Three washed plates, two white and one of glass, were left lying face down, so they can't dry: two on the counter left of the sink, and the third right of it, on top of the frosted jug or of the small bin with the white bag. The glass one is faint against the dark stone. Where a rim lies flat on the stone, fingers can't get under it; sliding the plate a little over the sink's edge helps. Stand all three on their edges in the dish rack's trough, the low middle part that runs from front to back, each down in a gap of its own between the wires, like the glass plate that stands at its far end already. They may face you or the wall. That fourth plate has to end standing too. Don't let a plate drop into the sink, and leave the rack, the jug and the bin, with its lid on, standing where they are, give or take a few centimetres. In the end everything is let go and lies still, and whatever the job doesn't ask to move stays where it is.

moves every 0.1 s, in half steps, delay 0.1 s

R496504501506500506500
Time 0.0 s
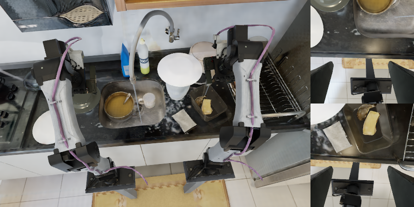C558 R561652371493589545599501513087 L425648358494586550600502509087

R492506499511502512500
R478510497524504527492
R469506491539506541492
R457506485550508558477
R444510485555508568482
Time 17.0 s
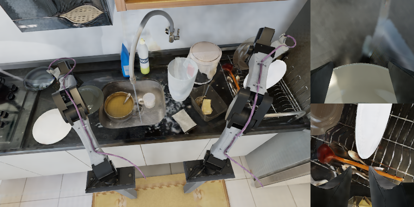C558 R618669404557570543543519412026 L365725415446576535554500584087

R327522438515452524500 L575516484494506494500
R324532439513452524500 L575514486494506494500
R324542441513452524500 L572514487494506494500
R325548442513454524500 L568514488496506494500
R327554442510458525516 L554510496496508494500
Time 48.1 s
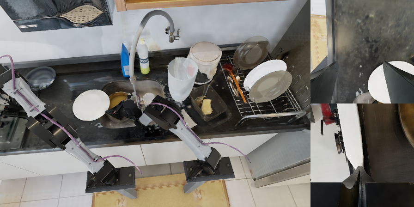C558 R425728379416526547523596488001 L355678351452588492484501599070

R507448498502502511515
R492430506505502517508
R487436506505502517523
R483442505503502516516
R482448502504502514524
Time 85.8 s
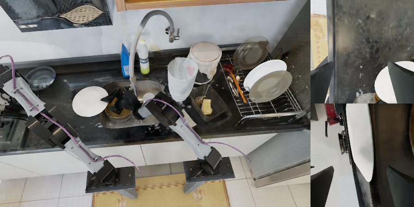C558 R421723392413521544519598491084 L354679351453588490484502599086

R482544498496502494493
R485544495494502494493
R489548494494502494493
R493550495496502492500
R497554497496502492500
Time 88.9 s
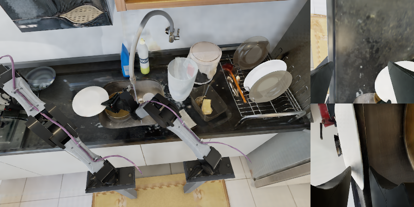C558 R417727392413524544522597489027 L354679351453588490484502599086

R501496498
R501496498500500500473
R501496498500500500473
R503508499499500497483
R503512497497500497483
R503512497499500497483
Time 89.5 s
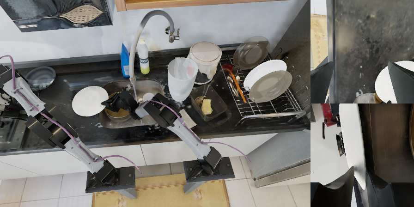C558 R417725392413523544520597489018 L354679351453588490484502599086

R503512497
R503512497
R503512497
R503512497
R503512497
R503510499
R503510499
R503510499
R503510499
R503510499
R503510499
R503508499
R503508499
R503506499
R503506499
R500506500
R502504501
R500504500
R500504500
hold
R500504500
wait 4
R500496500501500503490
R500488500502500505490
R500466500504500512490
R503446499509500518490
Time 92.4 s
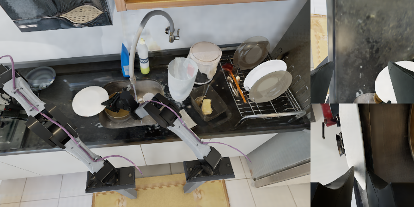C558 R417725392413523544520597490018 L354679351453588490484502599086

R505410498512502525490
R504374499516502533490
R512334496519506538490
R517296495519512543490
R533276484513524541486
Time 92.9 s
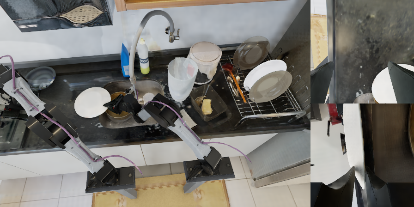C558 R421724389413517546515598492016 L354679351453588490484502599086

R547270474508534539489
R575284460498546529492
R596298455491554525495
R615314455485558518500
R625324463481558517500
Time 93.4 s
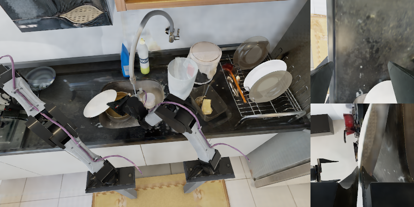C558 R435700376425519563514598487003 L354679351453588490484502599086

R631324471483554518500
R631322476486552521500
R623314481491546526498
R609290485496542535498
R603284489498540537498
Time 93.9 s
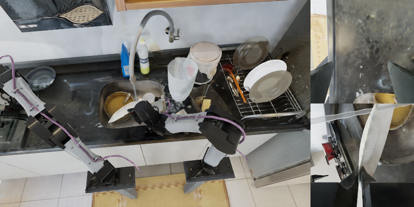C558 R466693363454550573532587462003 L354679351453588490484502599086

R601296490498538535498
R598298498501536534498
R598288504505534535498
R607286509505534534498
R616296515507534530498
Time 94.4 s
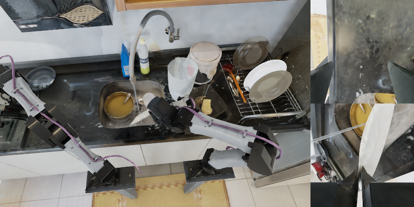C558 R494680354476568569539572443003 L354679351453588490484502599086

R621310517509530524498
R622324515510526520498
R626338516512520515498
R628348515514514507498
R630358515516508501498
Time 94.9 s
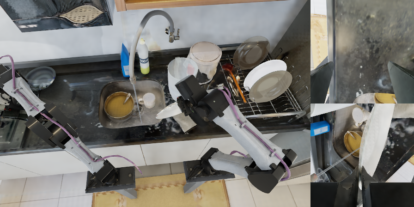C558 R526662354499579562532559426003 L354679351453588490484502599086

R630366515517502495498
R630378522519496488498
R628392527517492481498
R629402530517488474498
R633404531519488470498
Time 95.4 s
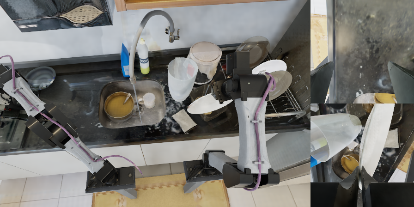C558 R559650356515584552527548416003 L354679351453588490484502599086

R639410533520488467498
R644416535519490462498
R648426538518492460498
R651432542520496456498
R654444545520498454498
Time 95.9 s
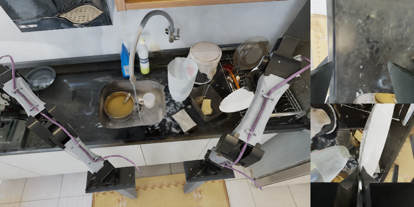C558 R588647360527585545532537413003 L354679351453588490484502599086

R656454544518502453498
R648470538516504455498
R640482536513508456498
R619502524511510462498
R604518517507514467498
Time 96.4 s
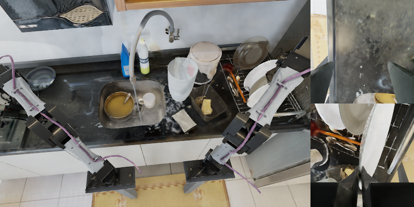C558 R620653369545577545540528412003 L354679351453588490484502599086

R584516514508514471498
R574504513511514474498
R559482512515512476498
R549466513519510477498
R537448515520508479498
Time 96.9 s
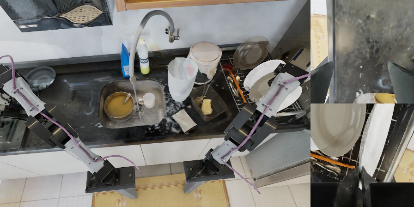C558 R631669370552577537539518410003 L354679351453588490484502599086

R531438515522508480498
R528430516524508481498
R528430516524508481498
R528430516524508481498
R528430516524508481498
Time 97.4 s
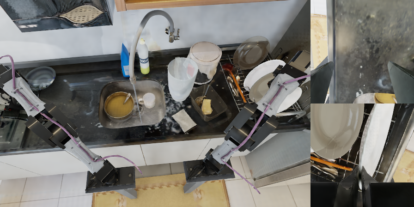C558 R632670370553577537539517409003 L354679351453588490484502599086

R523434512522508484498
R514442507518506489498
R509446505516504491498
R504452506512502489498
R501464504509500493498
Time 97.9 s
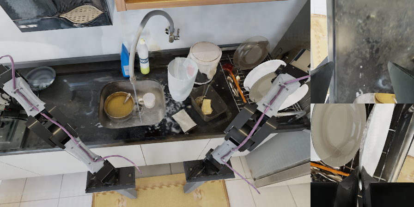C558 R635667371557572539536521409003 L354679351453588490484502599086

R497480501
R499494502
hold
R499504502
R499504502
R499504502
R499504502
R499504502
R499504502
R499504502
R499504502
R500504500
R499504502
R501506503
R502508505
R502514505
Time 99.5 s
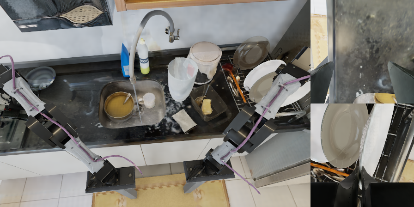C558 R636662372560568542537523410003 L354679351453588490484502599086

R502522505
R503538503499502504498
R500554500498502506498
R496574494495502509498
R491578490493500508498
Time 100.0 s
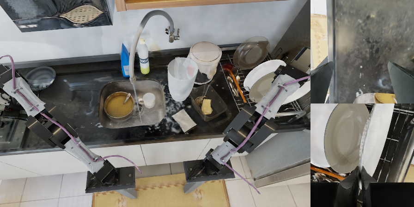C558 R638662373562565544537525411003 L354679351453588490484502599086

R490572492493500508498
R487564494494500506498
R489554496492500504498
R490550499490502505498
R489544501488502504498
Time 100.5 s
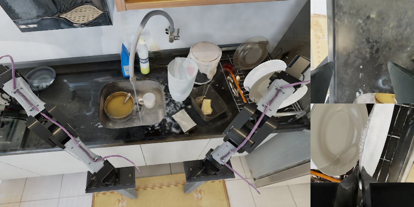C558 R638672374561567543537524410003 L354679351453588490484502599086

R490544503486502504498
R496546499486504504498
R499546497486504504498
R499546496488504504498
R499542496488504504498
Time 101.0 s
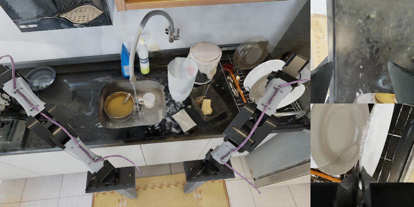C558 R636673375561567542538522410003 L354679351453588490484502599086

R500540494490504505498
R498540493490502505498
R498540493490502505498
R498540493490502505498
R498538493490502505498
R498530495492502504498
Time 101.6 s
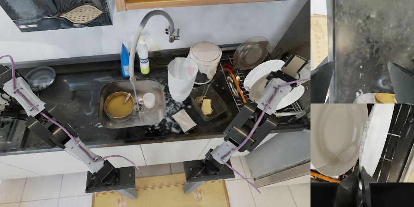C558 R637676375561569540537520409003 L354679351453588490484502599086

R497514497
R499510496
R499508496
R499508496
R499508496
R499508496
R499508496
R499508496
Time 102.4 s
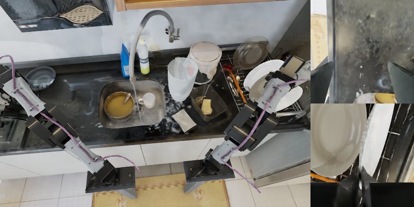C558 R636677375561569539537518409003 L354679351453588490484502599086

R499506497
R498506499
R498506499
R498506499
R498506499
R498506499
R498506499
R498506499
R498506499
R498506499
R498506499
R498504499499500502524
R498504499499500502524
R499500502501500503518
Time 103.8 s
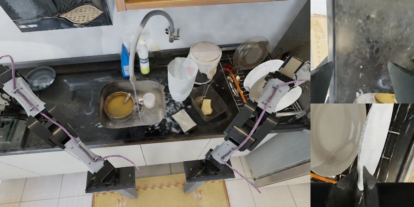C558 R636678375561570538537518409008 L354679351453588490484502599086

R503488503
R503486503
R503488503
R501484504
R501484504
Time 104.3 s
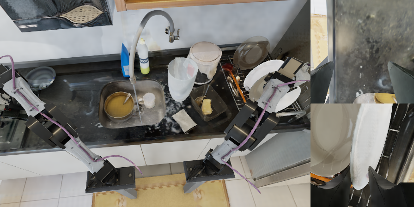C558 R636680374560571537536517408026 L354679351453588490484502599086

R492472499
R483462494
R462442487509498493506
R445416483515498488506
R421394477524500479516
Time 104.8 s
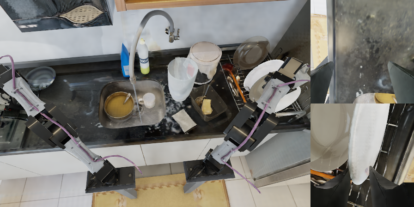C558 R634680372558573535535516408028 L354679351453588490484502599086

R404398473527500478513
R405416474527502478520
R416428475526504479513
R438450478519506483512
R457460483515506486505
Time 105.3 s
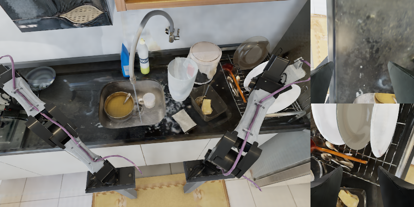C558 R615660369566556549541528413056 L354679351453588490484502599086

R481478487510506491500
R491490490505506493500
R496494492504504495500
R496494494
R496494494
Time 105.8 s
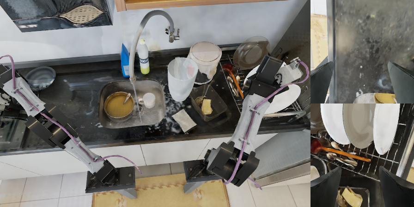C558 R611657368569552550540529413060 L354679351453588490484502599086

R496492494
R495492496
R498494499
hold
hold
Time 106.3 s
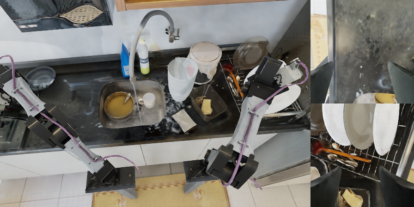C558 R611656367571550550540530414060 L354679351453588490484502599086

hold
hold
hold
hold
hold
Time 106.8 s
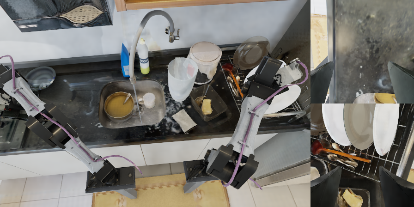C558 R611656367571550550540530414060 L354679351453588490484502599086

hold
hold
hold
hold
hold
